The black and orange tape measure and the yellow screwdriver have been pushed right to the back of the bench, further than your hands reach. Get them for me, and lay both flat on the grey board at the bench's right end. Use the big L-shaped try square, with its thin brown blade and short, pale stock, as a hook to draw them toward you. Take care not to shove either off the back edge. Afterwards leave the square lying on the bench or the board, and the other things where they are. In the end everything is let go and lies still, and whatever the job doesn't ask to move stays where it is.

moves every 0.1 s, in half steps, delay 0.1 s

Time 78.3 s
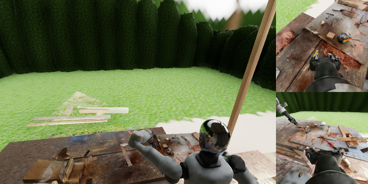C523 R673797487465558573591504541102e690753342 L537812545533591525561500421055e486695455

L443508515499516504500
L455506510498522501500
L446508510498518501500
L457506508500510502500
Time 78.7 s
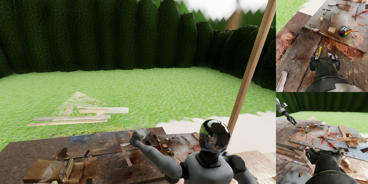C523 R673797487465558573591504541102e690753342 L528813548535592520550500413055e488695457

L468506507500508502500
L476506505498510501500
L476506505498508501500
L478504505500506502500
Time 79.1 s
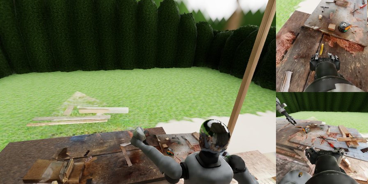C523 R673797487465558573591504541102e690753342 L523814549535592517544499410055e490696459

L481504502500506502500
L484504500500506500500
L485504501500506500500
L484506500498506501500
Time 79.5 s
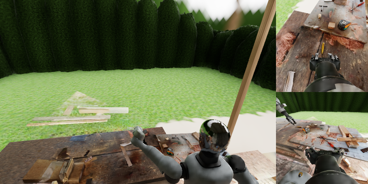C523 R673797487465558573591504541102e690753342 L520814549536592515540500408055e491697460

L489504502
L492502500
L494502499
L499504498
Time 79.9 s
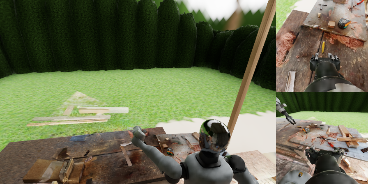C523 R673797487465558573591504541102e690753342 L519814550535592514539499408055e493699461

L499502498
L499502498
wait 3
L519516505500504500500
L536530513500508500500
L531522509
L522516511
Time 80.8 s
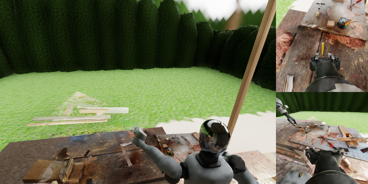C523 R673797487465558573591504541102e690753342 L524819550536593512535498406055e495701463

L520520513502502500500
L529526509500506500500
L519516509
L510512509
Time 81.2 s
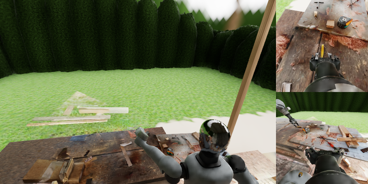C523 R673797487465558573591504541102e690753342 L527823552536593511533499405055e499705466

L509512506
L509514504
L509510506
L507508506
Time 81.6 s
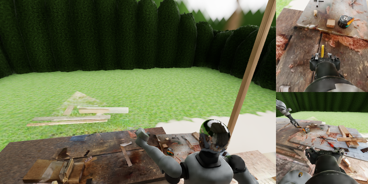C523 R673797487465558573591504541102e690753342 L528826552536593511533499405055e501707467

L509508506
L509510506
L507508506e500514500
L503502503e497510497
